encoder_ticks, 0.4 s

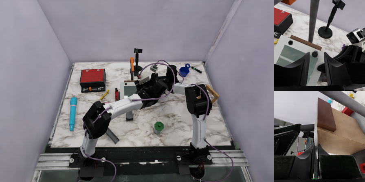R joints 14 126 79 36 -82 52, 402 -29 159, -9 100 -3, 44 2 -90, 5. L joints -56 114 92 -19 -72 -51, 399 0 218, 92 35 -19, 38 -90 19, 33. Camera -158 45 954, 56 -2 -83, -2 -100 2
2202,3485,2946,2457,1120,2639,5,1416,3341,3100,1831,1224,1473,33

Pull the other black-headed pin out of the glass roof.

2202,3485,2946,2457,1120,2639,0,1435,3354,3074,1904,1239,1528,34
